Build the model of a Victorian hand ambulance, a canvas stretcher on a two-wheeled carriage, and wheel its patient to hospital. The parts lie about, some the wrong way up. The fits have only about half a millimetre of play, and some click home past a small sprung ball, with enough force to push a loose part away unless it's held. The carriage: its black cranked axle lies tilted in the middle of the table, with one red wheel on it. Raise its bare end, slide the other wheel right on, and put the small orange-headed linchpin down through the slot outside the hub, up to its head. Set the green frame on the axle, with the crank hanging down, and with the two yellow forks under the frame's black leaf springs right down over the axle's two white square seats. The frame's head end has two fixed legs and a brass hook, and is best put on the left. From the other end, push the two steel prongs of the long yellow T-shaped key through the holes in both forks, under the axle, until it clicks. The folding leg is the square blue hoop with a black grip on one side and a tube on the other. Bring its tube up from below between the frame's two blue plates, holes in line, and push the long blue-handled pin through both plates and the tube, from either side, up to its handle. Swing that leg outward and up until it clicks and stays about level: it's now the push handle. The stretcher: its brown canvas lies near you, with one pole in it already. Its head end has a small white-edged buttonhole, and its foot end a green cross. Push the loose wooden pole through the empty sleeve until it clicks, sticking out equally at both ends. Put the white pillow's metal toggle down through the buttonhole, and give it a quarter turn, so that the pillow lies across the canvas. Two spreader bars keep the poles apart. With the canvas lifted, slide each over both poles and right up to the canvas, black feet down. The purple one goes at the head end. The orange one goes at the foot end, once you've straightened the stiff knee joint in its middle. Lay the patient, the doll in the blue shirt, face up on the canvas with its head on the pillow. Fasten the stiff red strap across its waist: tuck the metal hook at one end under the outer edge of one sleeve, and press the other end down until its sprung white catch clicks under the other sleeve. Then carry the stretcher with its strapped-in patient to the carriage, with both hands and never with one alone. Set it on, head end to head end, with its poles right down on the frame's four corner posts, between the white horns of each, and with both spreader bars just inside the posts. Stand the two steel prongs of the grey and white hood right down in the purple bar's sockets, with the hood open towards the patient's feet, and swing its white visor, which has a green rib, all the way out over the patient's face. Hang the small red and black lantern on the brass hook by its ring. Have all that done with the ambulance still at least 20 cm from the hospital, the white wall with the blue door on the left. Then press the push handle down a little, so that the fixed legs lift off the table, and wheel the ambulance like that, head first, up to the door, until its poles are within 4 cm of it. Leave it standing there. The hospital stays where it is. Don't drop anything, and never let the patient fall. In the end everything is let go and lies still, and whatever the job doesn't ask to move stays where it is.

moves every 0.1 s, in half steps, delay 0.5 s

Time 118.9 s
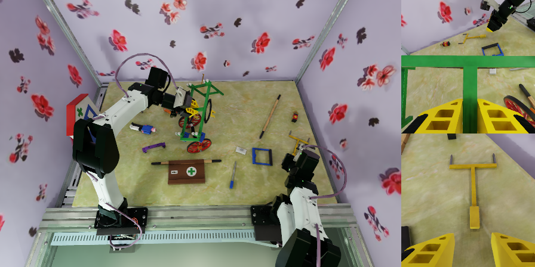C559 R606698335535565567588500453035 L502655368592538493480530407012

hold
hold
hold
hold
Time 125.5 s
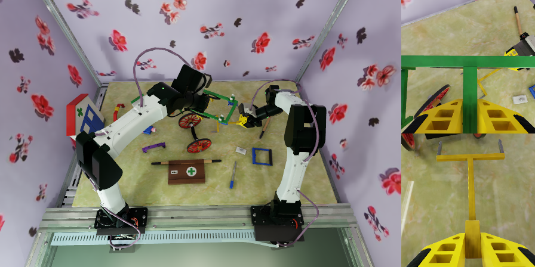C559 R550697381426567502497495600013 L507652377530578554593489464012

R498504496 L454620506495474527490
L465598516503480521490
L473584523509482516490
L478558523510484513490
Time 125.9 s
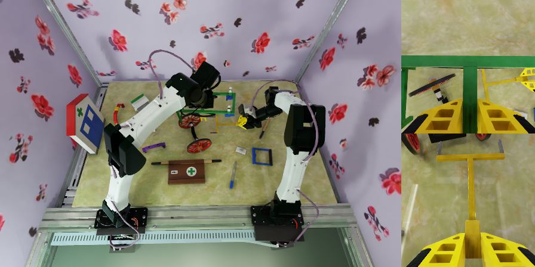C559 R549698379424565499497499600013 L505662378512587549599491492012

L476552520506486513490
L474548514502486514490
L472546511500486515490
L471544509500486515490
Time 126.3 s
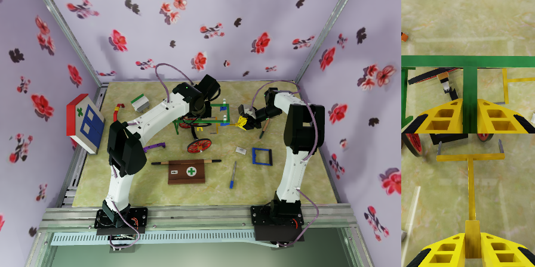C559 R549698379424565498497500600013 L503672377506588546600496496012

L469546510499486516490
L470542507499488518490
L471538504499490518490
L478528504500494515490
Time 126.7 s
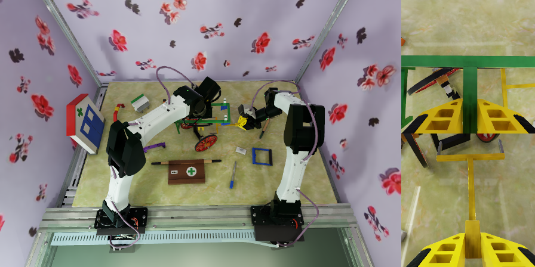C559 R549698379424565498497500600013 L504673378507587549600494497012

L479516503501496511490
L485514500498498510490
L488514499496498506490
L491512495495500504490
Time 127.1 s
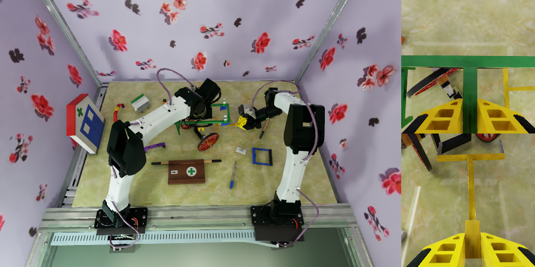C559 R549698379424565498497500600013 L503677379504587549600496500012

L493512494495500504490
L493512494495500504490
L493510494495500504490
L494510496
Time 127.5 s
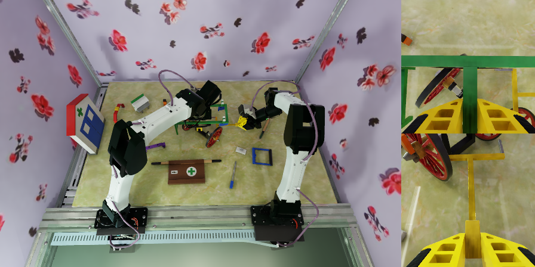C559 R549698379424565498497500600013 L502677380500586551600499502012

L496510495
L497510497
L497508497
L497508497
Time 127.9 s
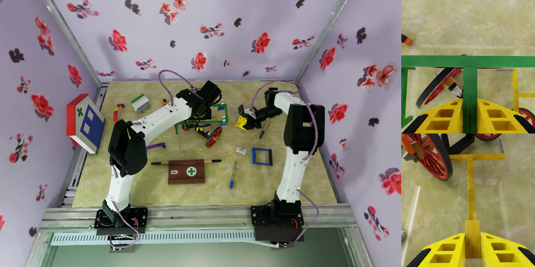C559 R549698379424565498497500600013 L502677380500586551600499502012

L496508495
L496508495
L496508495
L496508495
L497508497
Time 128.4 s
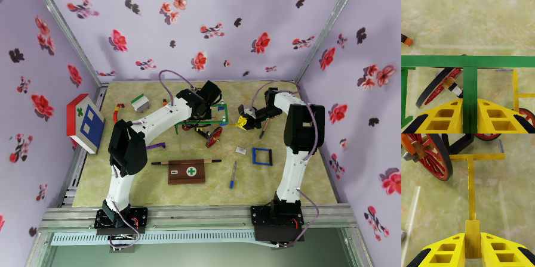C559 R549698379424565498497500600013 L502677380500586551600499502012

L497508497
R507500510 L496482495
R512500521 L493456494
R526498537 L477438497
R539492550 L462420500
R550492547502514499490 L427426514504500494490
R553498535499526498490 L396430528509502491490
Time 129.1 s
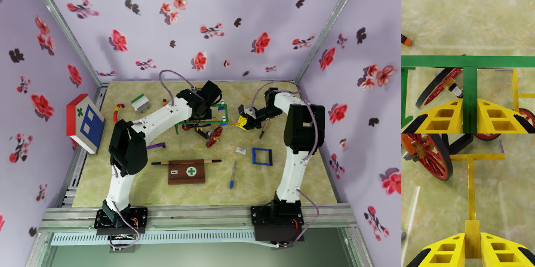C559 R549698379424565498498499600013 L502677380500586551600500502012

R550508512497540495490 L362434535514500491490
R550516503498552490490 L331436540516496497490
R558512502503560483490 L311442550518490505490
R571504520512566474490 L288444556523484516490
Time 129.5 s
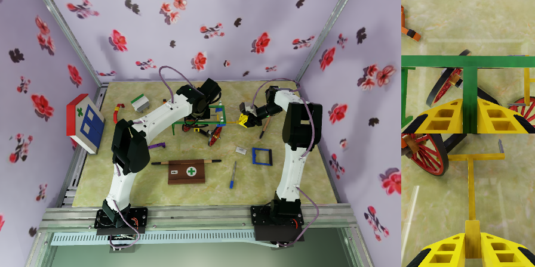C559 R552699386423564499498499600013 L498676379496590544600504501012

R580518536516558468490 L292446556523480522490
R585540542514552467490 L294444555528478531490
R581542551513540470490 L317442547529476539490
R541516551518524483490 L392436528529488529490
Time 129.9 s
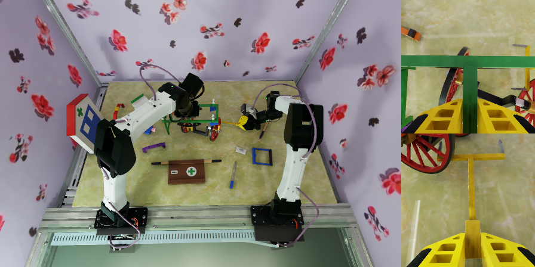C559 R549703381419558506515511598013 L488675379513591539599489493012

R521500545517512485490 L466432507525502517490
R519502535514510487490 L504428505524508504490
R517502527511508486490 L518420511527508496490
R515502524510506489490 L523412522532508492490
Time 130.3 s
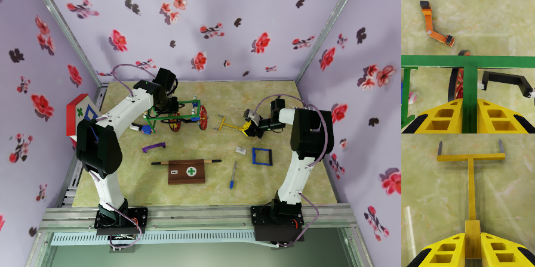C559 R558709379428565523539510592013 L462677387505591540600493504012

R515502522508506488490 L524412524533506489490
R514500520508506488490 L518416525531504490490
R513500518507506490490 L513428527528502489490
R510500513505504491490 L509450524521500493490
